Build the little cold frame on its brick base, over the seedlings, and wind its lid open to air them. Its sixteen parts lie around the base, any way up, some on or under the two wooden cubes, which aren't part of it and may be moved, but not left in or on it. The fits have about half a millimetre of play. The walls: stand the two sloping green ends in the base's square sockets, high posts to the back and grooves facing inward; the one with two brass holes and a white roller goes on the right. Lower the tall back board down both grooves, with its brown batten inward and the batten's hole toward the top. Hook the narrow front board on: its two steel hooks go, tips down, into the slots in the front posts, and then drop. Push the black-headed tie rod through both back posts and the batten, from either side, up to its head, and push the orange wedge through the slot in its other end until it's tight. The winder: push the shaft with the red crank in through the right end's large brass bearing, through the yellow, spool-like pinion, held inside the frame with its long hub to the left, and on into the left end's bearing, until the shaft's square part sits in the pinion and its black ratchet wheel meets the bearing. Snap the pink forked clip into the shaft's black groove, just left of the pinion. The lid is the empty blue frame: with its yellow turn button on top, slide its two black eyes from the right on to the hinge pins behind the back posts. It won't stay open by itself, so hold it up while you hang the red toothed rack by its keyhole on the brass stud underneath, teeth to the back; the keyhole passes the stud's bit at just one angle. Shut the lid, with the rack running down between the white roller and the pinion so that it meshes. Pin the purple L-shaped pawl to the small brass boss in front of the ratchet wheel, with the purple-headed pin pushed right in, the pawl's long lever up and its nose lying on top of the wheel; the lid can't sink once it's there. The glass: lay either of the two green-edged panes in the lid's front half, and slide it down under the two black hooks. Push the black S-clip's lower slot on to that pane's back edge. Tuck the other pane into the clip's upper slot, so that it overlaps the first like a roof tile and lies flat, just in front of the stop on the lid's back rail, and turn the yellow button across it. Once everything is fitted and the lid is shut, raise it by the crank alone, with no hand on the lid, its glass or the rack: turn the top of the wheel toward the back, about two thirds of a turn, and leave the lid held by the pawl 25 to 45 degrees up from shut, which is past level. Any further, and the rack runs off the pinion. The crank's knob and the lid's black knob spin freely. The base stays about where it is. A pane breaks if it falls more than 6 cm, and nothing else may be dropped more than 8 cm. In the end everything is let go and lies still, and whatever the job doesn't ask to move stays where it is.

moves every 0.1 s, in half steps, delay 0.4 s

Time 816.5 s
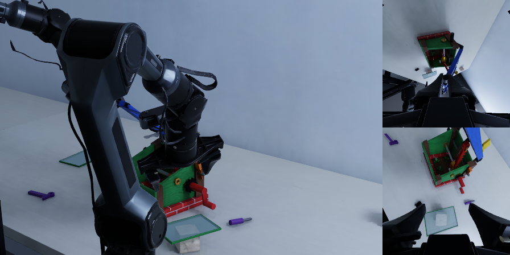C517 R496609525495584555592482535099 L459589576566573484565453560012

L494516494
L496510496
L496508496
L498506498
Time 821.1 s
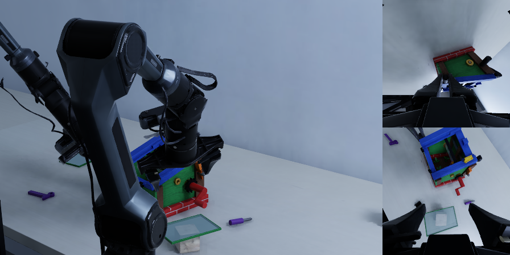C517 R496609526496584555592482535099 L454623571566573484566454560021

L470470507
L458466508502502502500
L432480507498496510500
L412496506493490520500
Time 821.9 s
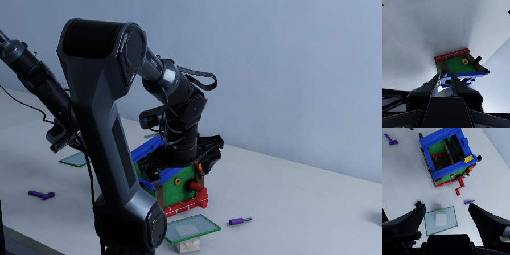C517 R496609526496584555592482535099 L447618574566574485564456563028

L361554485484466545500
L375546484486470539500
L404534487491478530500
L429524487495484522500
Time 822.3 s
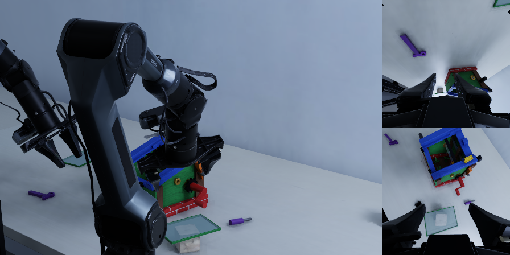C517 R496609526496584555592482535099 L427623575551585487560475576045

L458512490497492512500
L476506493500498506500
L488504495
L490502494
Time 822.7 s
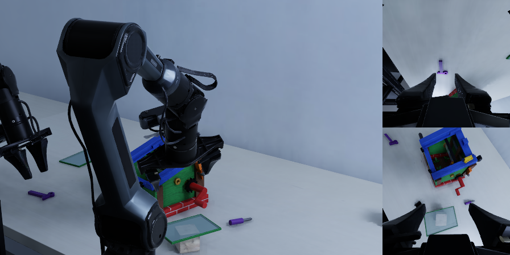C517 R496609526496584555592482535099 L409630574535593488549493587045

L490502494
L490502494
L492502496
L496502498
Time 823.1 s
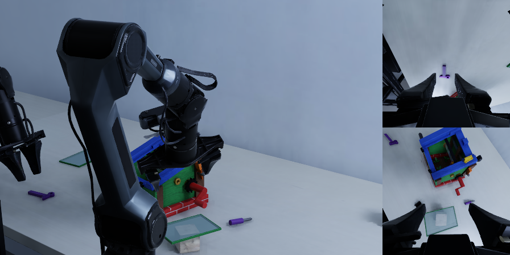C517 R496609526496584555592482535099 L407630573533594488546495589045

hold
hold
hold
L502510498
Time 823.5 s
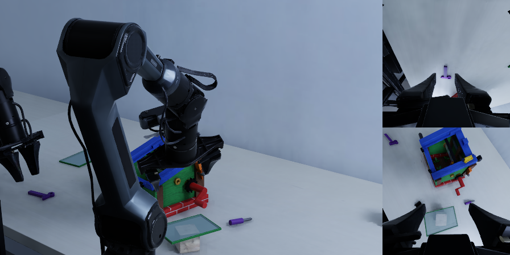C517 R496609526496584555592482535099 L406631573532594488547495588045

L506518496
L512532497
L516544497
L518544499
L514540499
L510530498
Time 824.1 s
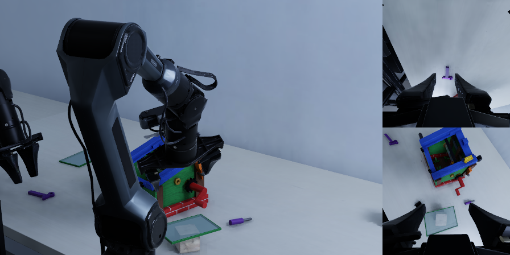C517 R496609526496584555592482535099 L405632571532594487547496588045

L508524498
L504516500
L502510502
L500508502
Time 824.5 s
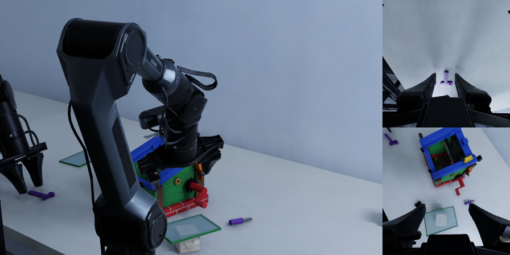C517 R496609526496584555592482535099 L408638571532594488547495588045

L500508502
L500508502
L500506502
L500504502
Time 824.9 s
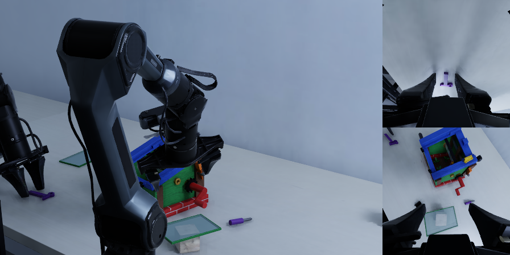C517 R496609526496584555592482535099 L409639571533594488547495588045

L500504502
L500504500
L500504500500498502460
L500504500500500502460
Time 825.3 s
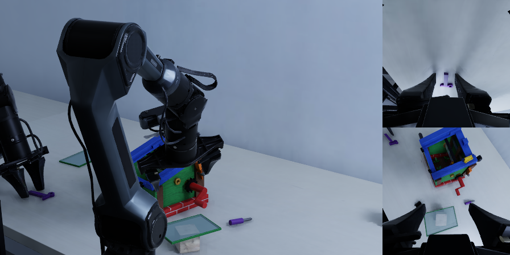C517 R496609526496584555592482535099 L409640571533594488547495588045

L498504498500500502470
L494504494498500502490
L494504492498500502492
L494504492498500502492
L496504494498500502492
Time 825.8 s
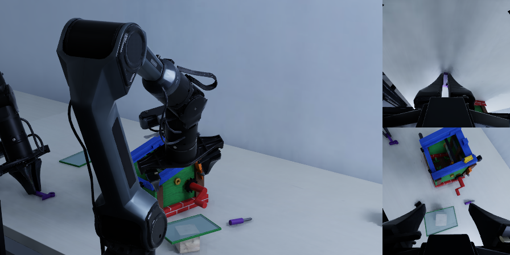C517 R496609526496584555592482535099 L409640572533594490546493588010

L496504494
L496504494
L494504494
R508502502500508502460 L496496494
R516502503498518506460 L496488492
R532506508495538512460 L496472494498502502492
R546506510495554516476 L498456498
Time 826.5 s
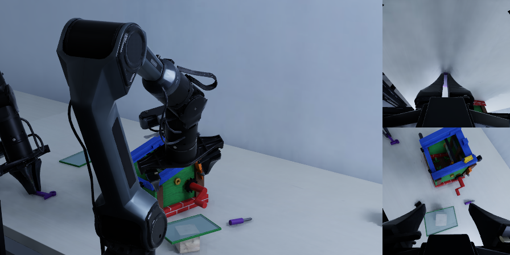C517 R496609526496584555592482535099 L409640572533594490546493589009

R565508517495576520489 L501446514510512498492
R577508520497590524500 L506442532520520499492
R581514522499598526500 L509452563536536504492
R579520524501602528500 L512462583550548506492
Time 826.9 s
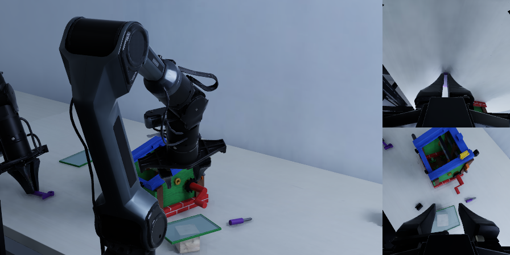C517 R498611526498585553596488524048 L408638571531594489546496589009

R573534526501600528500 L525468603564562507492
R569546525501598530500 L540466618574570506492
R559554523499586528500 L572456626576570496492
R549556520497574524500 L594448621575568490492
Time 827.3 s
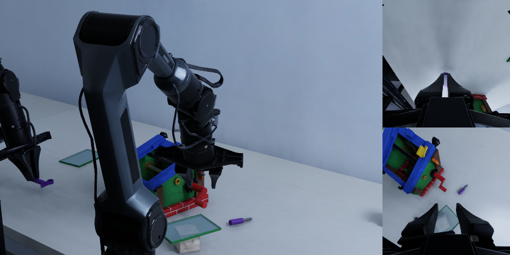C517 R509614528511587548597502475042 L408632576528596495558488581009

R535546516495552516500 L619434606569558481492
R527538513496534510500 L636424593565552473492
R520520509498516504500 L647412575560544465492
R514506507500506500500 L651404563556538461492
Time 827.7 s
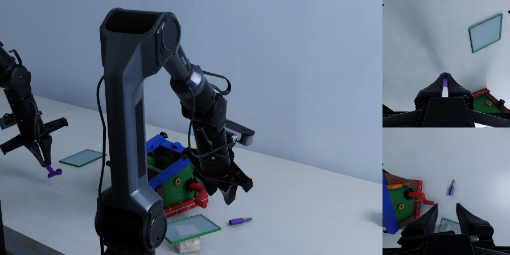C517 R518623531518591537568516429042 L413629592527594519583467546009

R510496504 L652394549552532456492
R510494504 L652386541550530454492
R510494504 L649378527552534456492
R510494504 L648374513554538457492
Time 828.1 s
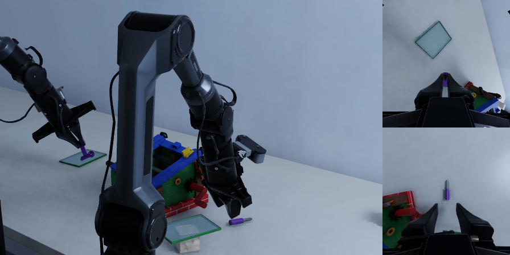C517 R521630532518594530552517416042 L433621606547581537585447508009

R508494504 L641372491562546461492
R506496502 L637370473566552463492
L627378444574560469492
L618386424577568474492
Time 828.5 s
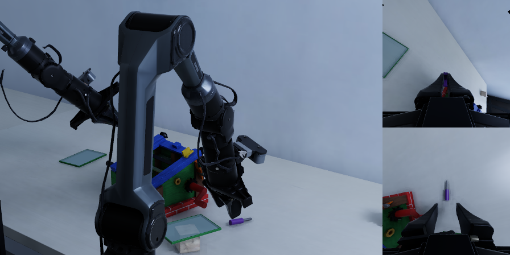C517 R521630532518593530551517416042 L457608612569558544570432479009

L603402397581574478492
L592414380583578482492
L573430361581582484492
L559444351579584484492
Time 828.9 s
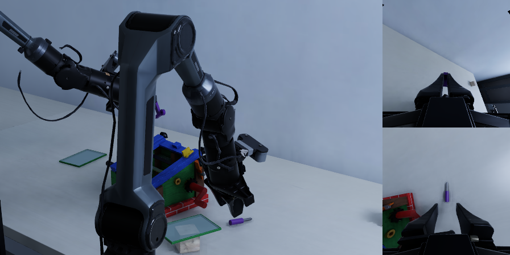C517 R522629532519593531552517416042 L478593608588532535547436439009

L535456396555558487492
L517466443531532489492
L507468482512512491492
L504470498506504492492
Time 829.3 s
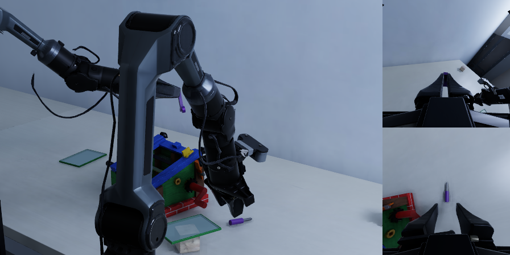C517 R522629532519593531552517416042 L493585590598518503508468406009

L504468502504502492492
L504468502502502492492
L502474500502502492492
L500480500
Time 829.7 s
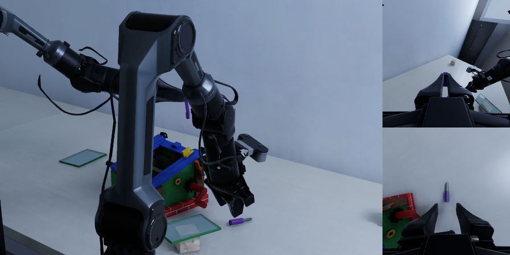C517 R522629532519593531552517416042 L497584580597517486489483402009

L498486502
L498490504
L498492504
L500494502
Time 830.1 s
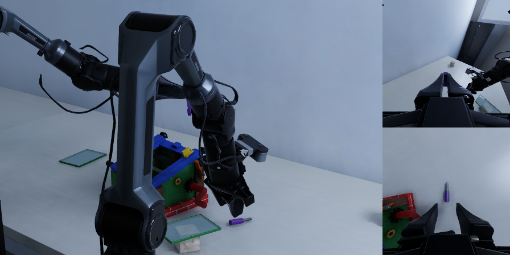C517 R522629532519593531552517416042 L497581579598515484487485402009

L500494500
hold
hold
hold
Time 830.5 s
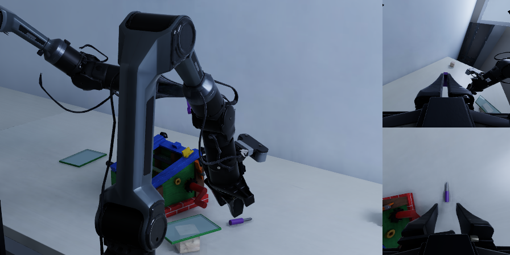C517 R522629532519593531552517416042 L497581580598514485487485402009

hold
L504506448522526499492
L507514396546554496492
L499528360560576495492
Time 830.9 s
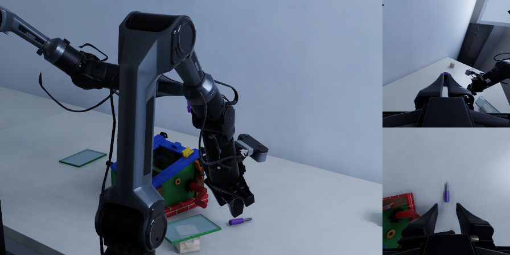C517 R522629532519593531552517416042 L497580580598514485487485402009

L487548345564586497492
L484548375554568499492
L484536411544550496492
L497500480522512491492
L508472534507484486492
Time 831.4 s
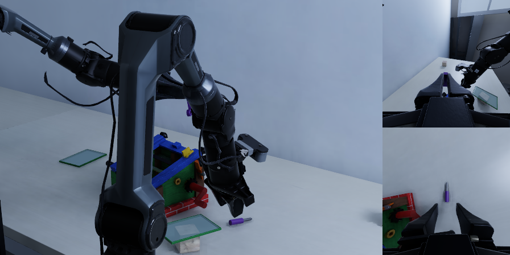C517 R522629532519593531552517416042 L498579566591516462460509409009

L514444587489454483492
L516424623477432483492
L503428650469420486492
L488438660464418490492
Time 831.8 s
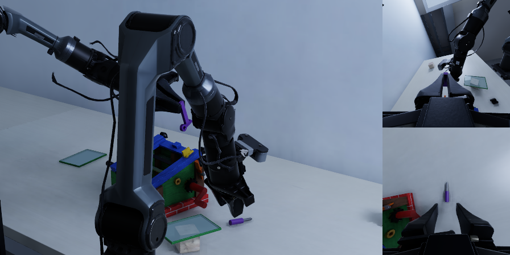C517 R522629532519593531552517416042 L496581553579524444439529426009

L464458662458418494492
L446474662456418498492
L425498653454422508492
L407516642453426514492
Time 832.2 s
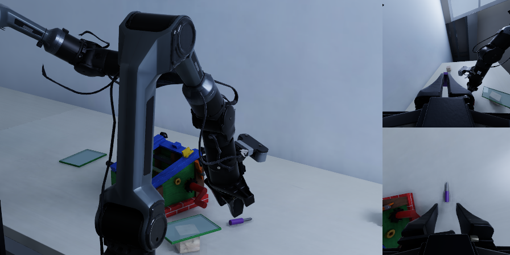C517 R522629532519593531552517416042 L498567571596508472471527408009

L386542615461436526492
L373562592468446537492
L363580560484460551492
L358592535493470562492
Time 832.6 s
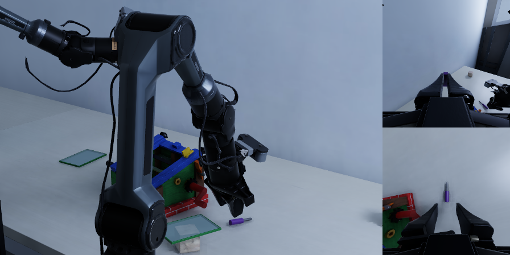C517 R522629532519593531552517416042 L488560596599504515515506401009

L353598511497482568492
L350602495499490572492
L353600475487496565492
L360600455477500557492
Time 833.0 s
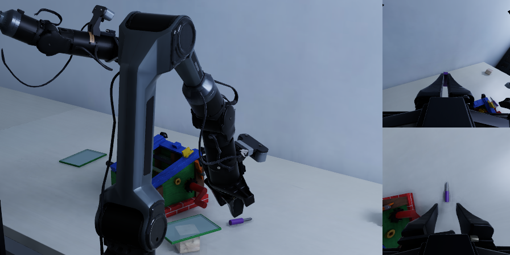C517 R522629532519593531552517416042 L467566610588525541543499410009

L383590438464500540492
L403580431459498528492
L435562437459498516492
L457546444464496508492
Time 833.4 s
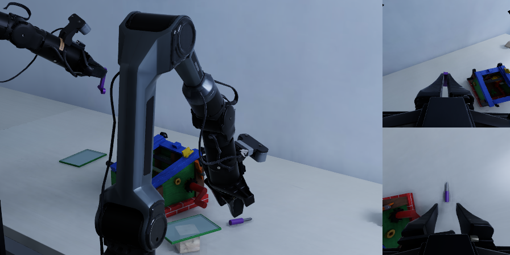C517 R522629532519593531552517416042 L443578609571553546546515412009

L478532463476498505492
L487524477486500503492
L493518488492500504492
L492518492494500504492
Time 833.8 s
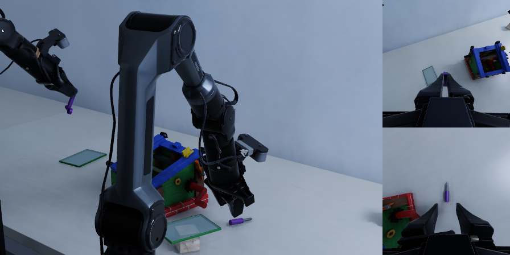C517 R522629532519593531552517416042 L428588600562570536546505411009

L494516492494500504492
L494516492494500504492
L494514494496500504492
L496510494
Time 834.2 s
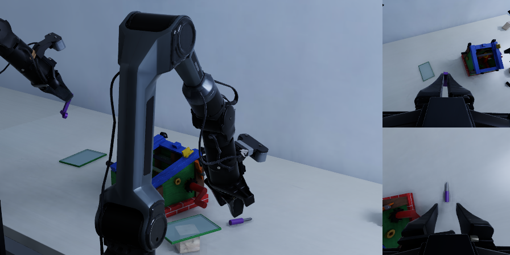C517 R522629532519593531552517416042 L427589597562572532546500411009

L498506498
hold
hold
hold
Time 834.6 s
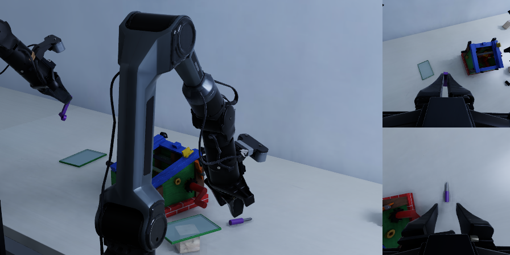C517 R522629532519593531552517416042 L426590597561573531546499411009

R500508502500500500477
R502518506500500500477
R504532510500500500489
R505544512
R505544512
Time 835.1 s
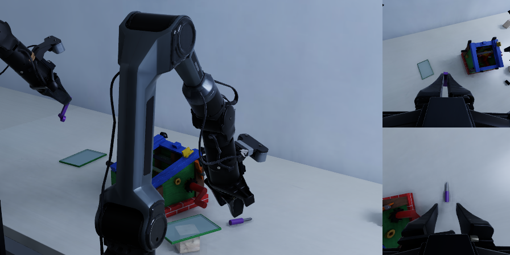C517 R522629532519593531552517416036 L426591596561573531546498411009

R505540512
R506528510
R504520508
R502512504
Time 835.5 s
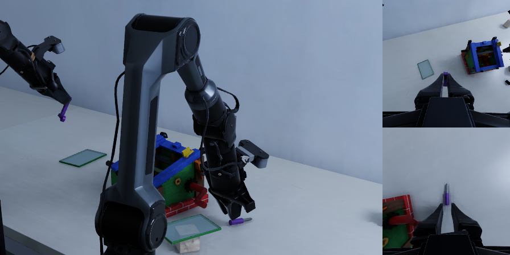C517 R523634534519593531552517416020 L426591596561573531546499411009

R500508502
R500506500
R500506500
R500506500
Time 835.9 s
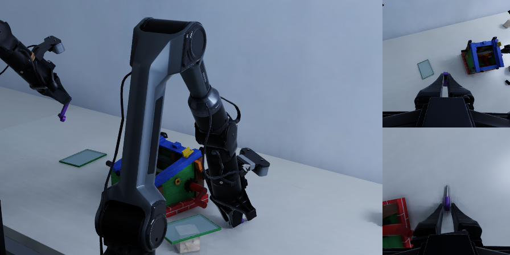C517 R523638535519593531552517416020 L426591596561573531546499411009

R500504500
R500504500
hold
R500502498500500500480
R500500498500500500480
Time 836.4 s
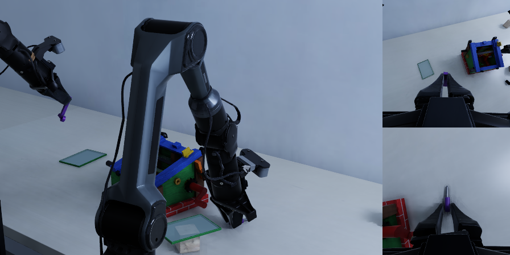C517 R524639535519593531552517416020 L426591596561573531546499411009

R500500498500500500490
R498500498500500500490
R498500498500500500490
hold
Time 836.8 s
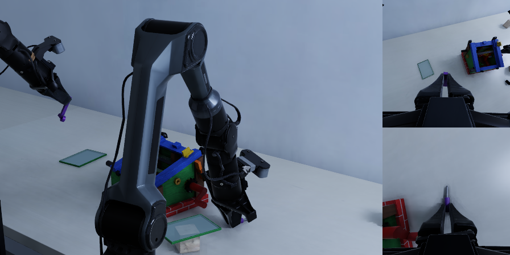C517 R524639536519593531552517416011 L426591596561573531546499411009

R498494498 L508496510508502500492
R498486498 L517490523516504503492
R498470498 L542474544528506497492
R498454498 L567456559539508490492
R496432496500490496490 L601436565537506474492
R496416496502482492490 L625424562534504464492
R490410492501460486490 L646418545522502449492
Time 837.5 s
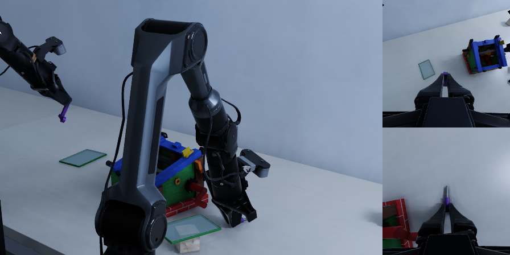C517 R524638536519593531552517416011 L427591598559574532546502411009

R486410489499444484490 L655416529513500439492
R479424487497422480490 L658418508505506434492
R473434485495408478490 L658418494499512430492
R467450488495400478490 L654426465505528438492
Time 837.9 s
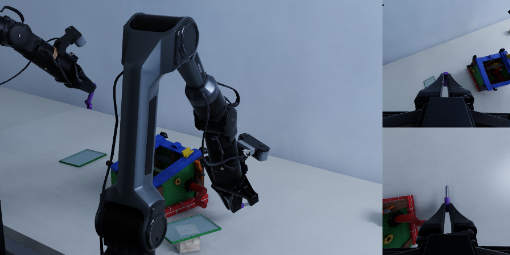C517 R524628535520592533558516420011 L442585608568560542544513411009

R462460490493396478490 L649434441515542447492
R460468496497394480490 L633452408526556461492
R460472500499392482490 L620466386535566472492
R458484506503394484490 L597490360539574484492
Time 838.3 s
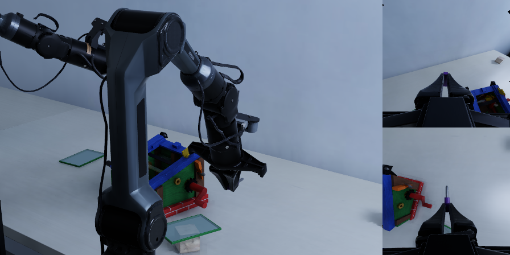C517 R521617533515591539587506451011 L468576611584534542544501410009

R456494508505394488490 L579506348540578492492
R457512512504406494490 L556528338538580498492
R459528512502418500490 L538542338534582502492
R461536516502440504490 L514558340530582507492
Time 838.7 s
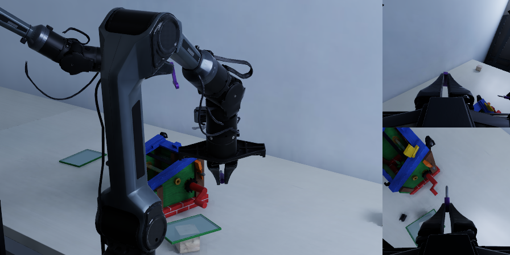C517 R517613533503591541600496500011 L488572601596515522522505403009

R465538518500458506490 L497570344525582511492
R469530519500478506490 L483578361521576515492
R473524519500488506490 L474584379517568515492
R477514517502496504490 L476582413513552513492
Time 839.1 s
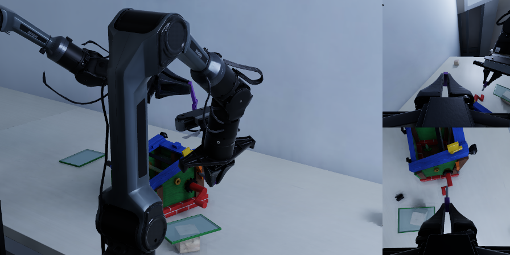C517 R512615535487591540585489552011 L500577578597515482479525406009

R483508515 L481578441510540510492
R487504511 L491564476504522504492
R488502505 L500552498502512500492
R490502504 L502536506500506496492
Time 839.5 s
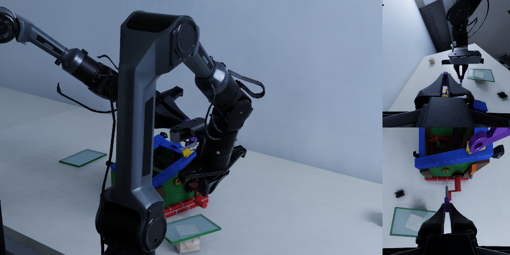C517 R507621537478591536575492565011 L498594554577529444437532429009

R488502503 L502526506498504494492
R488500503 L500510504498502494492
R490500502 L502500504498500494492
R494500500 L502492500496500494492
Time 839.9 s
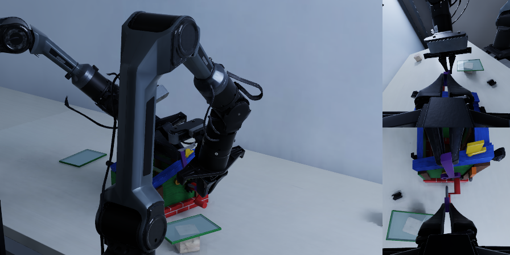C517 R507622538479590537575491565011 L496607549568535435426530439009

L502490500
L500490500
L500490500
L500488500
